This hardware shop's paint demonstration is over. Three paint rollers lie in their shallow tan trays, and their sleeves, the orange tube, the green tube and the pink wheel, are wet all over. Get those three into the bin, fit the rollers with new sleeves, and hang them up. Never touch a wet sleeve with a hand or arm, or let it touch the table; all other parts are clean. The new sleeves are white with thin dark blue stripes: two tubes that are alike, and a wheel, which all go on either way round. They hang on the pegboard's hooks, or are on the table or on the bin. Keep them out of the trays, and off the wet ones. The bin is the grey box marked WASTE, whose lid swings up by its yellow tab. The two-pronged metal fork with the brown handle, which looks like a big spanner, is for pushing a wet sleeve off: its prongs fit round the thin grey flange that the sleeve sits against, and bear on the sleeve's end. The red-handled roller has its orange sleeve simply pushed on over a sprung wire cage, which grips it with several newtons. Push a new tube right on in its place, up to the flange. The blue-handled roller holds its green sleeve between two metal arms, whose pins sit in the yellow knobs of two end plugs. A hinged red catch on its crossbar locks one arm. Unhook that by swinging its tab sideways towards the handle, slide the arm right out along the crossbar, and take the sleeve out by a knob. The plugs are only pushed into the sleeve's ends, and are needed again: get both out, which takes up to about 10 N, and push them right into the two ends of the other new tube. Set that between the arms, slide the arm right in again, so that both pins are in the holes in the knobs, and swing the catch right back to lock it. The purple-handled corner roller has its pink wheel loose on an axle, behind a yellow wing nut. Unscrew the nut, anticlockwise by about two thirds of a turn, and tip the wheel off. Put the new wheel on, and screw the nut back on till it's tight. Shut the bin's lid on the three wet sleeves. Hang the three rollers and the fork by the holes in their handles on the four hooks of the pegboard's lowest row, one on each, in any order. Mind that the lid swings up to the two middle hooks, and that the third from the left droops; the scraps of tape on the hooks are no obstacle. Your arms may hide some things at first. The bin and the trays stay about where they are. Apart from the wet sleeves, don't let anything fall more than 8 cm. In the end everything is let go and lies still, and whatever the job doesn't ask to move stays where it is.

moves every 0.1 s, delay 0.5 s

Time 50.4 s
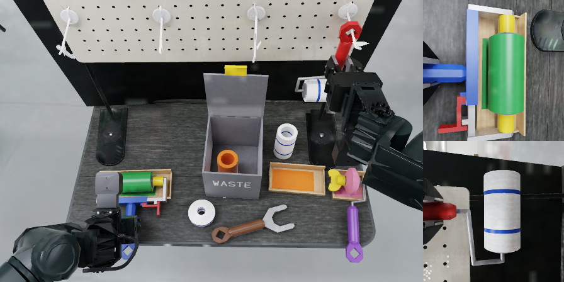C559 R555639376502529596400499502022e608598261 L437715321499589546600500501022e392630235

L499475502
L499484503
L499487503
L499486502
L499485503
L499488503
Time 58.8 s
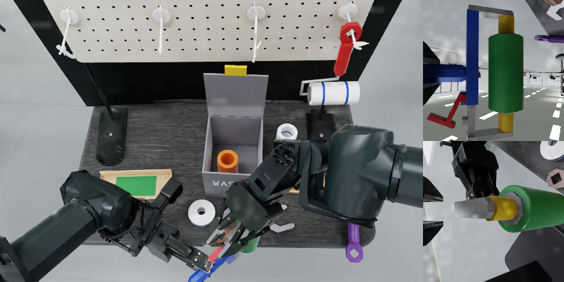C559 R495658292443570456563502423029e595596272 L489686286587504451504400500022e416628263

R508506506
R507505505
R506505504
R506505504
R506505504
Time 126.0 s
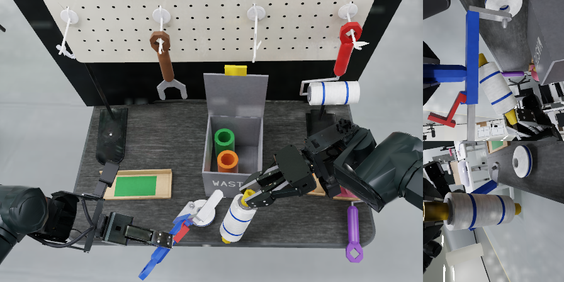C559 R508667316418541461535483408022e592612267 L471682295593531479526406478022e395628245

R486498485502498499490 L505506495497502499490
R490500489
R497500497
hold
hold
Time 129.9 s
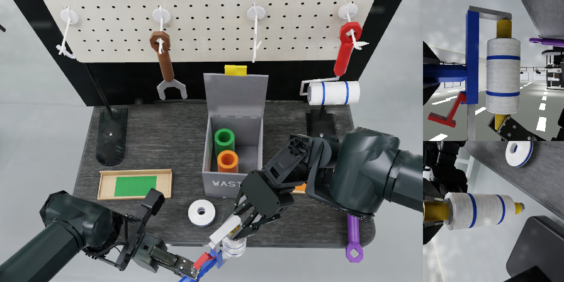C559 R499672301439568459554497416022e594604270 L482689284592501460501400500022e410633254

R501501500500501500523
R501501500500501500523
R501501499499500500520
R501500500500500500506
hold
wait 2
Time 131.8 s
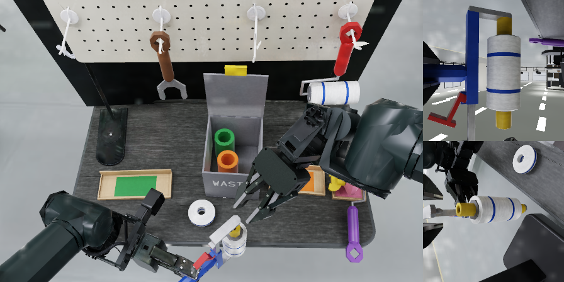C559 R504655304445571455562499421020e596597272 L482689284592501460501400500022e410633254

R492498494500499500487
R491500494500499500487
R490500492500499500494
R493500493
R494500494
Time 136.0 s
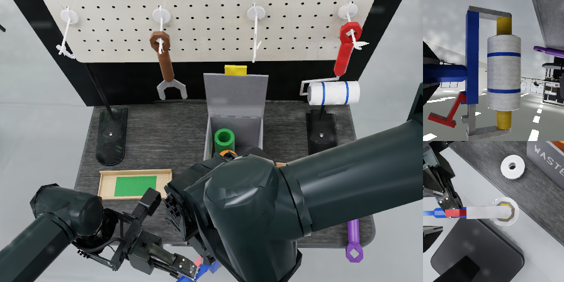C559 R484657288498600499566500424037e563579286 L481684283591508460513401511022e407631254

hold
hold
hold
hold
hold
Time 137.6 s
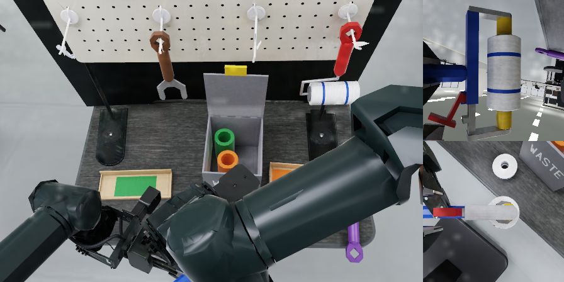C559 R484667288501600501566500425037e555582287 L481683283591508459514402511022e406629256

R499499499500500500489
R499499499500500500489
R499499499500500500488
R500498500496499505490
R501496501492499509490
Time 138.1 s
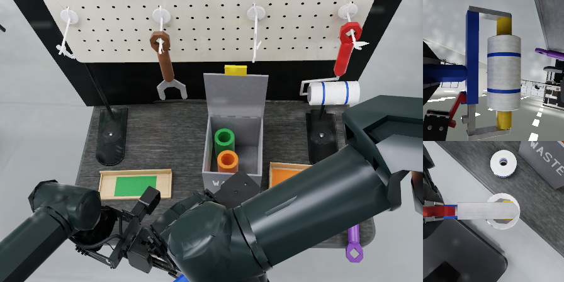C559 R484671288501600502565501424012e554584287 L481683283591508459514402511022e406629256

R503495502490500511490
R503495502490501511490
R503495502490501511490
R502496502490500511490
R503496502490500511490
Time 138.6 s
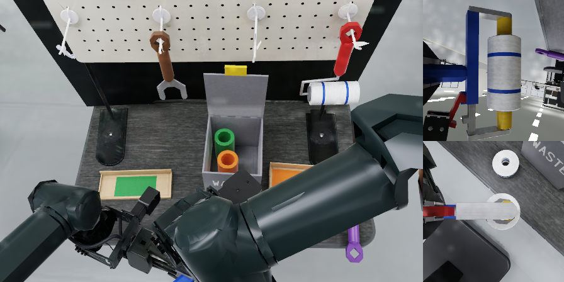C559 R484670288495600497566501425012e559585286 L481683283591508459514402512022e406629256

R503496502491501511490
R503497502491501511490
R503497502490500511490
R501498501494500507490
R500498500498501502490
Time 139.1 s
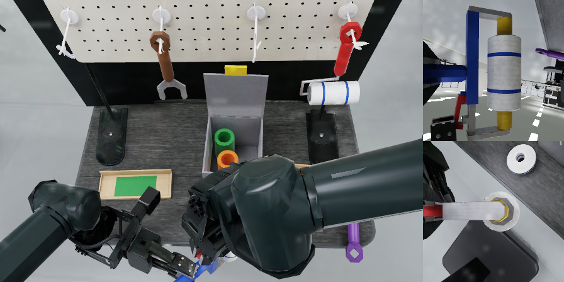C559 R486668289475594478566501425012e576589283 L481683283591508459514402512022e406629256

hold
hold
hold
hold
R500499500500500501526
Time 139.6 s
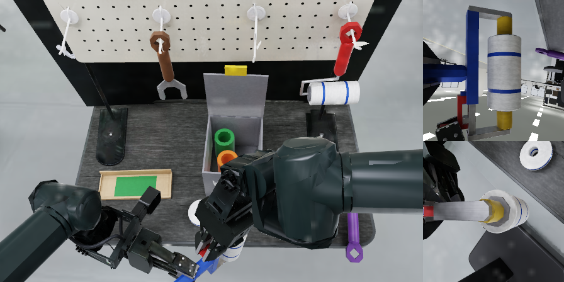C559 R487668290464588469566501425012e583593280 L481683283591508459514402512022e406629256

R500499500500500501526
R500500500500500500522
R500500500500500500506
hold
hold
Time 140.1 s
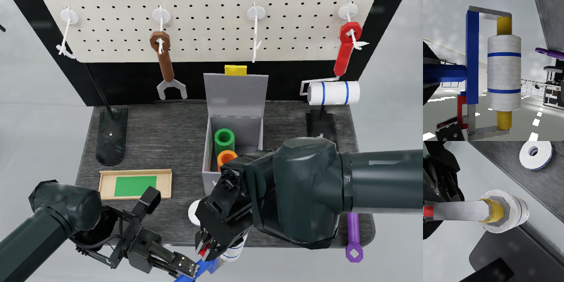C559 R487668290464588469566501425015e583593280 L481683283591508459514402512022e406629256

hold
R505489504
R510477508
R515472513494500506500 L498501501505503500490
R518475512488500512500 L496502503510505501490
R519488512481505516500 L494499507516510502490
R514496506476507519500 L492499509521513502490e491482512
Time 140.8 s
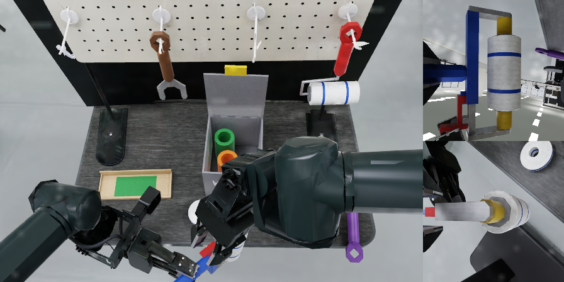C559 R488665290464588469566500424036e586593278 L481683283591508459514402511022e406628256

R514500505473510519500 L491496511522513502490
R513499505473512519500 L487497511521513504490
R512497506474513518505 L487495512521513503490
R513498505474513517505 L488493513521513503490
R513498505474514518505 L487492513520513504490
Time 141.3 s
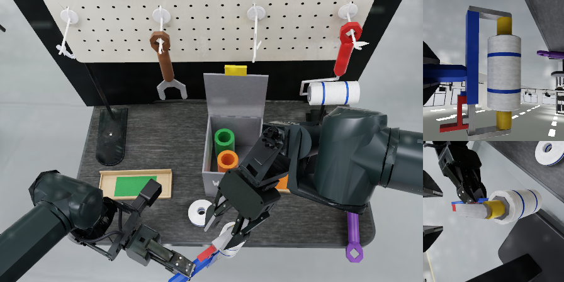C559 R494655293445566449564495423036e593596274 L479684286585520452516402488022e404625258

R514500504475515517500 L487491514520513503490
R514502503475515517500 L486490514520513503490
R515502503475516517500 L485489514520513504490
R516505503475516516500 L485488515520513504490
R517507502475516517500 L485487516520513503490
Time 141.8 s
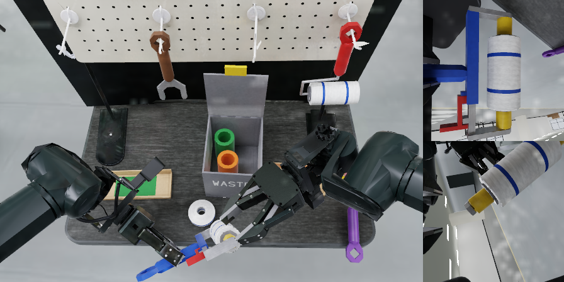C559 R500651296416509446550473418041e597612264 L471683293569548446516418446022e398616261

R518509503475516517500 L484486517520514503490
R519512502475516516500 L484485517520514504490
R521513503476517516505 L484484518520514504490
R521514502475517516505 L484484518521515504490
R521516502475516516505 L484484518521515504490
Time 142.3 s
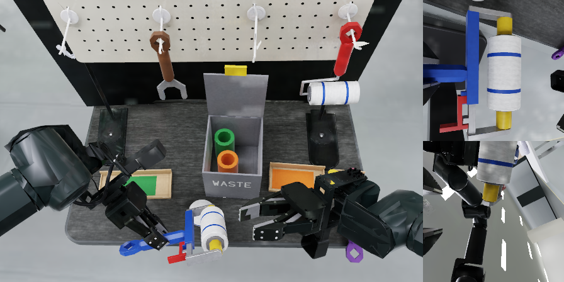C559 R508651298410462479539450423042e599623251 L463678301553571454504444417022e392608262

R522517502475516517500 L484483519521514504490
R522518503475515517500 L484482520521514505490
R522519503474515516500 L484482520521515505490
R522519504474514516500e501509468 L485482520521515506490e490492490
R523520502474514516500e502507467 L484482520520515507490e491493490
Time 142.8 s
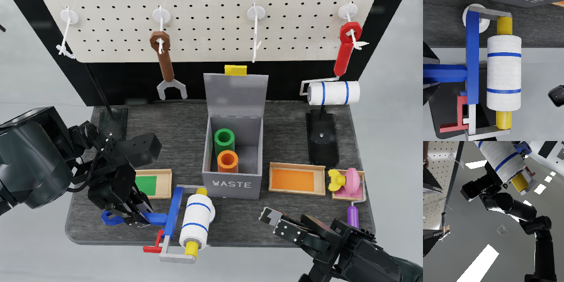C559 R519657302426439529535428440047e600632237 L454671311537589473483478404022e386600259

R525520504473515516505 L486481519520515507490
R523519503473514516505 L486481520520515507490
R523518504474514516505 L486481521520515508490
R522517503474513516500 L486482521520515509490
R521516503474513516500 L487482520520514510490
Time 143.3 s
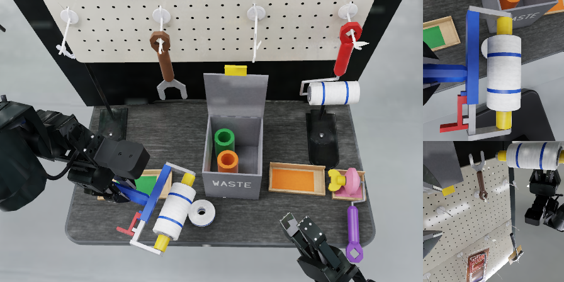C559 R531666305455445571544418464048e601636225 L447663320523597498460507409022e381594255

R521515504475514516500 L487482520520514510490
R520514504476513517500 L489482519519514511490
R520513504476513518500e503497484 L488483519518513512490
R521513505476513519500e503497486 L490483519518513512490
R521512504477513520500 L489483519518512513490
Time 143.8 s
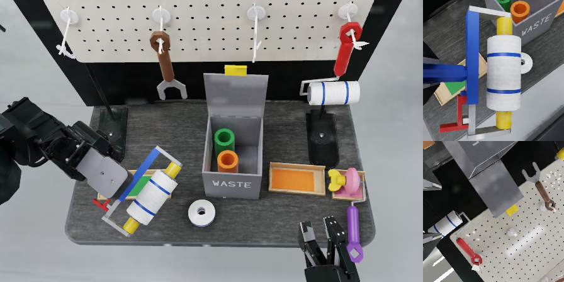C559 R543677308489481598562422492053e604635214 L440654331511595529435528430022e377590251

R521511505478512520500 L490483519517511514490
R521511505478512520500 L490484518516511514490
R522511506478512520500 L490484519517511514490
R523510506479512521500 L490484519517511515490
R523509506481511518500 L492485517516510513490
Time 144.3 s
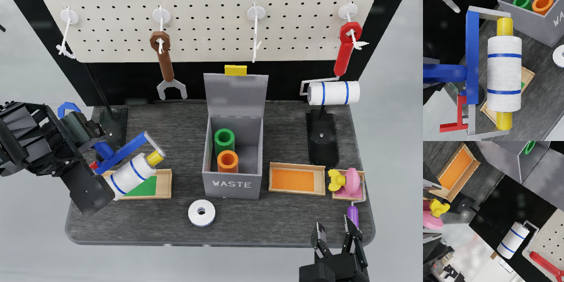C559 R554687310511529595584447506053e606633208 L434645341501582558414530459022e375587248

R523510505482511515500 L493485516514509512490
R520508505485509511500e496505509 L493488513512507510490
R518506505487508508500e494506510 L494489512511506508490
R514506503489507507500 L493491510510505506490
R514504505490506505500 L494493509508504505490
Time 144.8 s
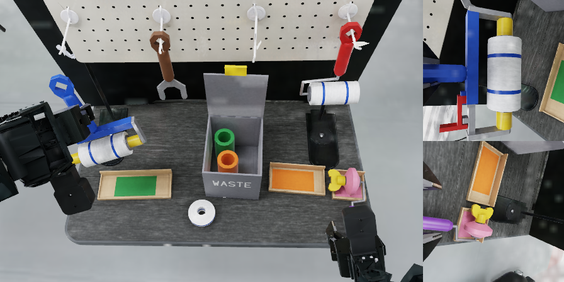C559 R563695310510570571599485502053e608631209 L429637351496560580402513485022e374586246

R508503503494504503500 L496497505504502503490
R505499504 L498499502
hold
hold
hold
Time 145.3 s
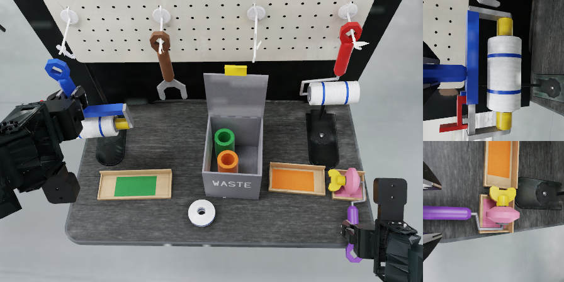C559 R570700310505587549600500491053e607632213 L426632357498543590400500498022e373586245

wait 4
R499510506501500499500 L501499511501500499490
R498520512 L503499521
R496523512 L503501527
R499521512 L501503528
R500518511 L499503529
R500515510501499500500 L500501530
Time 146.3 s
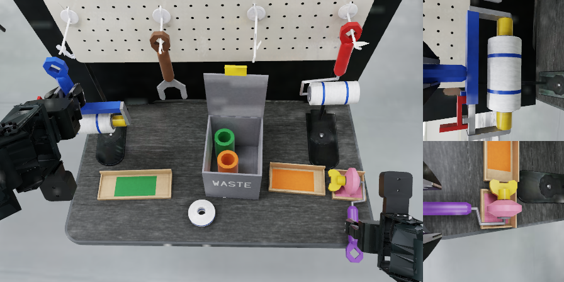C559 R572701312506587550599500489053e606633216 L425632359498542591400500498022e374587246

R500513509 L501503523
R500513508 L502506515
R499508506500500500460 L502505507
R499502503500500500460 L502504502
R499499501500500500460 L502501500
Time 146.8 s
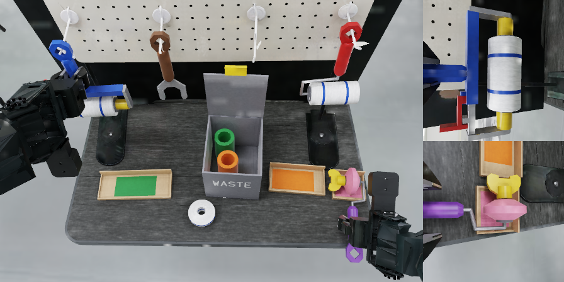C559 R571711318505586550599500489053e602636220 L425634373498542591400500498022e378588253

R499499501500500500476 L503501500
R499499501500500500479 L503500500
R499499501500500500479 L503500500
R499499501500500500479 L503500500
R499487501 L503500500
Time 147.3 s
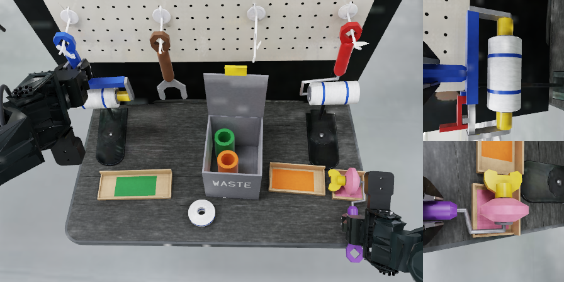C559 R572714320506586550599500489022e600637222 L424635376498542591400500498022e381589257

R499478501 L503500500
R501475503
R501485502
R500488501
R499487500
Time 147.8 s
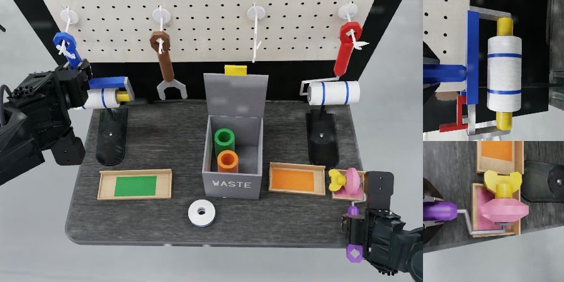C559 R571713319506587549599500489022e600637222 L425635377498542591400500498022e381589257

R500486502
R500489502
R500490501
R500490502
R501490502
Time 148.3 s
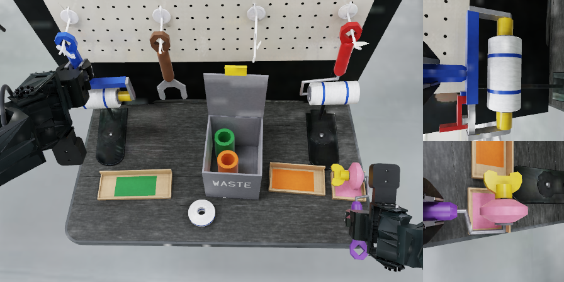C559 R571705319506587550599500489022e602636222 L425635377498542591400500498022e381589257

R501491501
R501492502
R500496501
R500498501
R500498501
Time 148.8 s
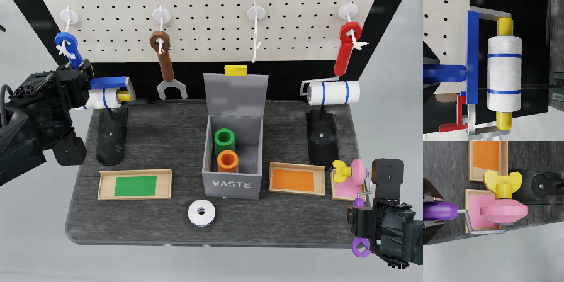C559 R571701319506587550599500489022e603635222 L425635377498542591400501498022e381589257

R500498501
R500498501
R500498501
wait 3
L500500500501500500528
L500500500501500500528
L499501499500500500524
L499503499499500500507
L498503499
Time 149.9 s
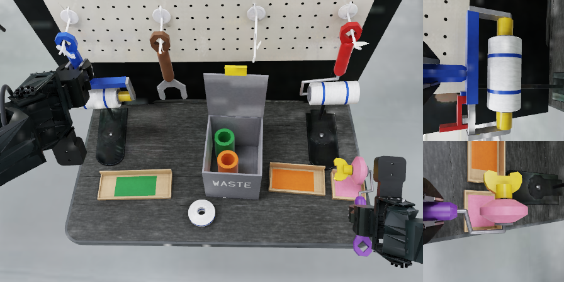C559 R571699320506586550599500489022e604634222 L425635377498541591400501498023e381589257

L498503499
L498503499
L498497487
L498491474
R497498501501498501490 L503487463499500498500
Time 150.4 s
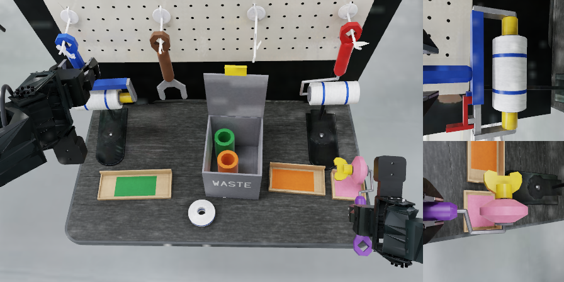C559 R571699320506586550599500489022e604634222 L426635377499541591400501498048e380589255

R494497502501497501490 L508487458499501496500
R476487508503489504490 L523500464498504488500
R457478514504481507490 L535514471496506482500
R450471517506477508490 L544523473494508478493
R450470517507477509490 L546525473493508476493
R451470515506478508490 L546527472493507476491
R451470515505479507490 L546527471494508476494
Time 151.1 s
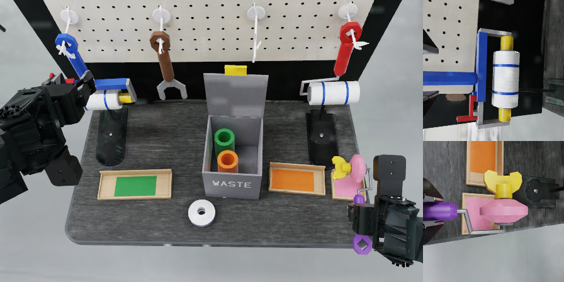C559 R567697321499586552600503497022e604633224 L430629361504542591400510500048e375588248

R448471516505478507490 L548527470494508476493
R446473515504478508490 L547527471493508476495
R447479513503479507490 L547526470493508476500e509529499
R449483513503479506490 L544524470493507477500e510531497
R455487510501482504490 L537522476494505481500
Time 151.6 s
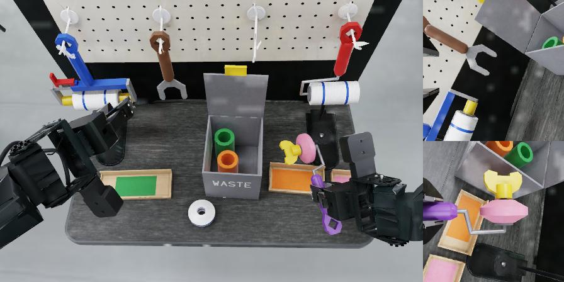C559 R542682329465577553591516537022e604630235 L454639348535540585415551511039e375593245

R462488510501486503490 L532520484496504485500
R479494506500492502490 L524515499498502492500
R493499502 L518513509498501497500
L509506508
R499501499 L503501503
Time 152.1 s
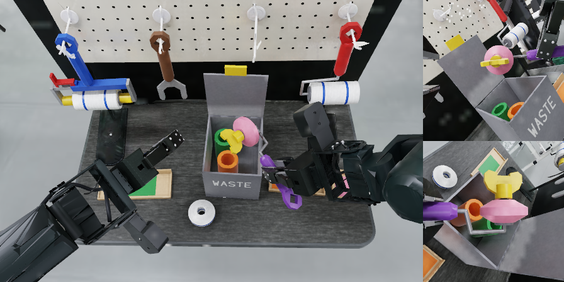C559 R514670335437569537567524570022e598626250 L478649335561526575447584514034e379605246

R499501499
R499502499
R499502499
R499501499
R499501499
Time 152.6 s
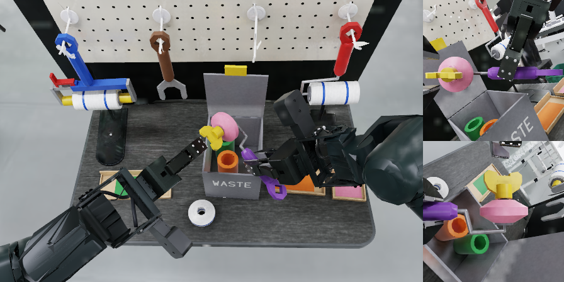C559 R511669336435568534563524573022e595625255 L484652337564524573452587513034e384611250

R499502499
R499502499
R499501499
R499501499
R499502499
R499502499
R499501499
R499501499
R499502499
R499502499
R499501499
hold
R499502499
R499502499
R499501499
hold
R499502499
R499502499
R499501499 L506504506498499498500
L512508512496498496500
R499501500 L513506513497498496500
R499502499 L510504513
R499502499 L509503512
R499502499 L509502511
R499502499 L505501507500500500465
R499502499 L501500503500500500465
L499499501500500500477
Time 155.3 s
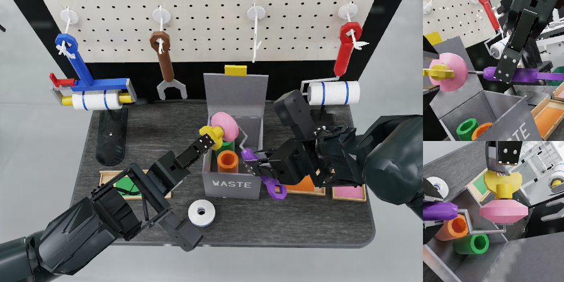C559 R511669336435568534563524573022e595625255 L489656341563524574455589509034e388614253

L499499501500499500492
L499499501500499500492
L499499501500500500492
L499499500495498494492
L498499500490496489492
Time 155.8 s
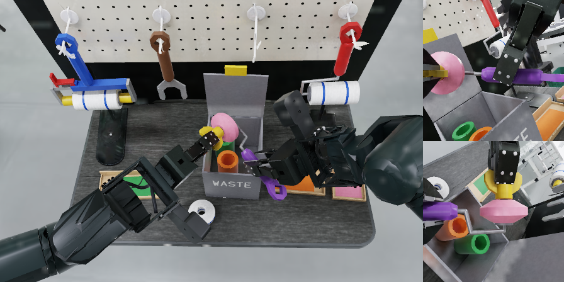C559 R511670336435568534563524573022e595625255 L491656344563524573456589509008e391615255

L498499500482493479492
L498499499475490471492
L498499499472488467492
L498498499470488465492
L498499499469488465492
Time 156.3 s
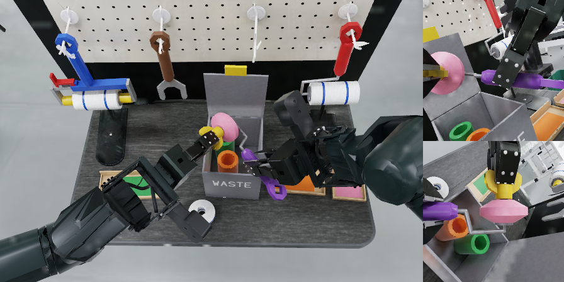C559 R511670336435568534563524573022e595625255 L491656344564525573468595496008e391617253

L498499500470488465492e507522481
L498499500470487465492e509524479
L497500499469487464492
L498500499469488464492
L498500499469488465492
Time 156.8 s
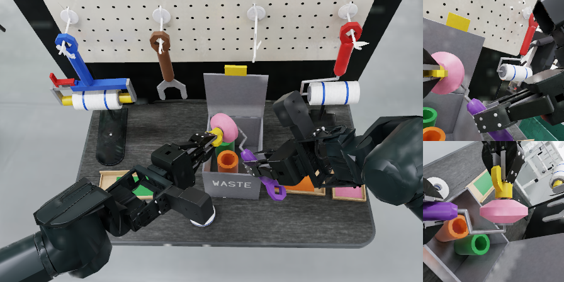C559 R510670336435568533563525573022e594625255 L491656343564525573525583450008e392623248

L498500500469488465492
L499500499469488465492
L499501499470488464492
L499501499470488464492e525523479
L499501498469488465492e528522479
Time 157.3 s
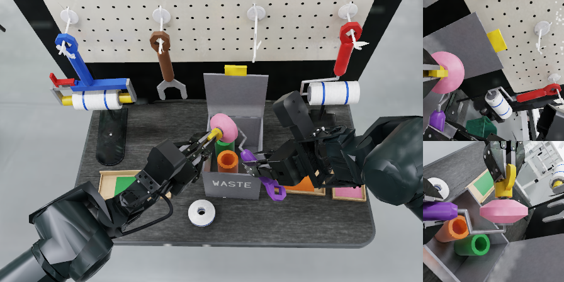C559 R510670336435568533563525573022e594625255 L490656343563525573573512433008e398633240

L499500498469488464492
L499500498469488464492
L500500498469488464492
L500500498469488464492
L501500498469488464492
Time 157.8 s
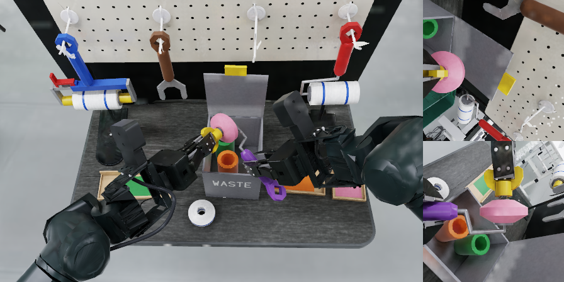C559 R510670336435568533563525573022e594625255 L490656343563525574562426472008e409643231

L501500498470488464492
L501500498470488464492e524506488
L500499498469488463492e521504490
L501499498470489465492
L494496491480492476492
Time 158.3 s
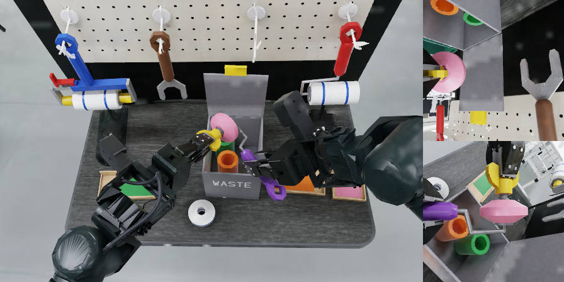C559 R510670336435568534563525573022e595625255 L489656343563525574508404526008e423650223

L488493484489495486492e497501483
L483492480495498494492e477499482
L481494479
L488496487
L494500496e490499496
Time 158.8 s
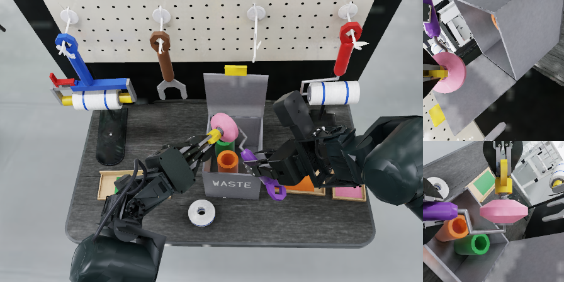C559 R510670336435568534563525573022e595625255 L488655340563524573447444564008e435653216

L498500500e493499500
hold
hold
hold
hold
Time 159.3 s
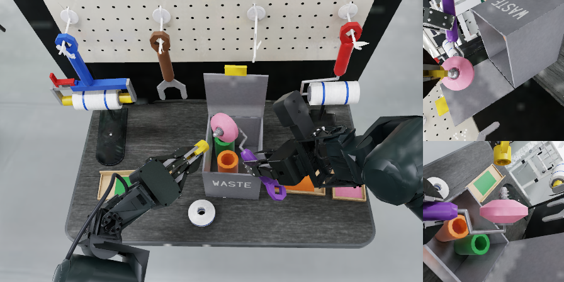C559 R510670336435568534563525573022e594625255 L483653334563525573445448565008e432652210

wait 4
R501499501498495495490 L498500498501501501492
R503499501496490490490 L497502496501503503492
R504495504496486488490 L494504494500504505492e470494504
R505495504496483487490 L493505493500505505492e464492505
R506494504496479487490 L493506492501507507492
R508494503496476486490 L492507491501508508492
R510493504497473485490 L490510492501509509492
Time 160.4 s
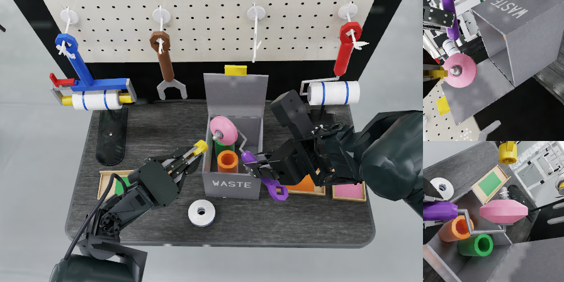C559 R511670336437573527560523577022e593620260 L483653333564525572448445565008e427652211

R509492503499470484490 L488510493502509510492
R509491503501470482490 L488511494502509509492
R508491503502471481490 L489511495501509509492
R505490504503472480490 L489511496501508509492
R504490504504473479490 L491509497501507508492
